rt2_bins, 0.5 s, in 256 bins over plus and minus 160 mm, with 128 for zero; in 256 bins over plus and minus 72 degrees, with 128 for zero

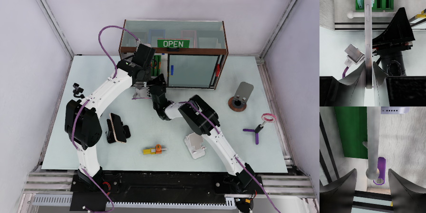R 540 26 54, 98 14 -13, 13 2 99, 45. L 441 100 195, 70 -2 -71, -3 -100 0, 10. Camera -169 6 955, 51 2 -86, 2 -100 -2

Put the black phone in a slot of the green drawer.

0 128 128 128 128 128 128 125 128 128 128 128 128 128 255
